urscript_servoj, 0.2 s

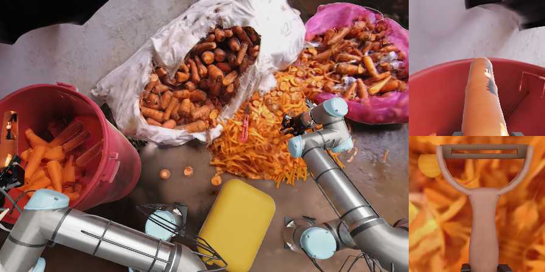R joints -70 -95 -115 -56 107 -125, 478 -199 149, -5 30 -95, -56 -80 -22, 24. L joints 163 -114 97 -115 -135 -145, 167 687 601, 81 26 -52, 32 -95 3, 42. Camera 128 146 1226, 25 3 -97, 10 -99 -1
servoj([-1.2135, -1.6508, -2.0152, -0.9827, 1.8677, -2.1855]) # right
rq_move(186) # right
servoj([2.8477, -1.9948, 1.6921, -2.0090, -2.3495, -2.5241]) # left
rq_move(134) # left

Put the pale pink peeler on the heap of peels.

rq_move(254) # right
servoj([2.8754, -2.0067, 1.6969, -2.0078, -2.3287, -2.4940]) # left
rq_move(249) # left
